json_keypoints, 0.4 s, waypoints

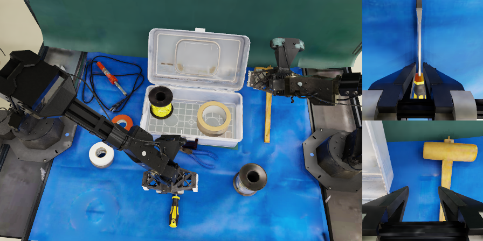R 212 -227 129, 64 5 -77, 4 -100 -3, 39. L -142 26 17, -7 -22 -97, 1 -98 22, 4. Camera -320 13 849, 44 2 -90, 9 -100 2
{"right": {"points": [135.4, -232.2, 221.4, 210.8, -197.1, 130.0, 212.9, -256.3, 128.1]}, "left": {"points": [-134.0, 52.6, 134.2, -142.1, 14.9, 20.0, -142.5, 38.1, 14.8]}}

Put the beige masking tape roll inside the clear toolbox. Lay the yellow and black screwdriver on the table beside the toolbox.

{"right": {"points": [151.5, -263.7, 141.1, 242.2, -239.2, 60.5, 238.3, -299.3, 60.4]}, "left": {"points": [-137.5, 51.5, 138.0, -146.4, 14.3, 23.8, -146.5, 33.8, 19.3]}}
